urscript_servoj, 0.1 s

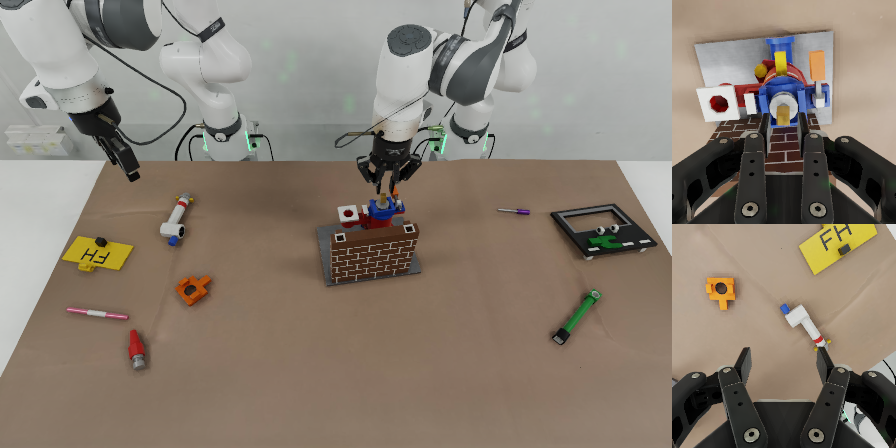R joints -3 -14 -4 -116 -1 102 39, 481 -463 296, 0 -1 -100, -70 -72 1, 66. L joints -34 0 -7 -111 0 112 139, 455 74 214, 0 0 -100, -7 100 0, 27. Camera 1058 -40 876, -60 1 -80, 0 100 1
servoj([-0.0609, -0.2514, -0.0667, -2.0273, -0.0163, 1.7780, 0.6778]) # right
rq_move(64) # right
servoj([-0.5889, 0.0026, -0.1177, -1.9370, -0.0047, 1.9580, 2.4339]) # left
rq_move(176) # left

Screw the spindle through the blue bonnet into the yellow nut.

servoj([-0.5892, 0.0179, -0.1180, -1.9647, -0.0028, 1.9991, 2.4241]) # left
rq_move(177) # left
